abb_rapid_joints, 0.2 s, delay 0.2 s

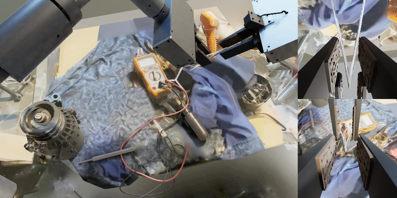R joints 128 -86 -96 -87 61 78 -36, 493 -79 247, 22 67 -71, 95 -32 -1, 23. L joints 26 98 -58 -55 -81 73 -118, 506 -36 216, -21 -63 -74, 95 -32 1, 20. Camera 196 187 647, 47 -13 -87, -26 -97 0
T_ROB_R: MoveAbsJ [127.7,-86.4,-96.3,-87.4,60.5,77.9,-36.4], vmax, fine, tool0;
T_ROB_R: g_MoveTo 22.5;
T_ROB_L: MoveAbsJ [25.9,97.5,-57.7,-54.7,-81.0,73.3,-117.7], vmax, fine, tool0;
T_ROB_L: g_MoveTo 20.3;

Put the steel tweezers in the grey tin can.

T_ROB_R: MoveAbsJ [128.0,-86.8,-96.6,-86.7,60.2,77.4,-36.7], vmax, fine, tool0;
T_ROB_R: g_MoveTo 18.6;
T_ROB_L: MoveAbsJ [26.0,97.5,-57.5,-54.7,-80.8,73.3,-117.6], vmax, fine, tool0;
T_ROB_L: g_MoveTo 18.0;
